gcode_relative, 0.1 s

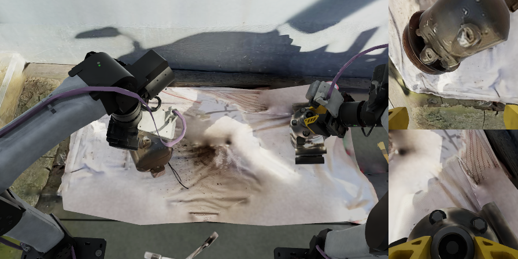R 329 -293 162, 39 55 -74, 89 -41 17, 30. L 252 142 214, 27 12 -95, -96 10 -26, 68. Camera -89 -17 822, 48 2 -88, 5 -100 0

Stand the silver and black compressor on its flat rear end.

T1 G91 G1 X-0.9 Y-7.0 Z-0.7 A2.0 B-0.4 C-0.1 S0.0
T2 G91 G1 X-4.5 Y-7.0 Z-5.2 A1.7 B0.4 C-3.6 S68.4
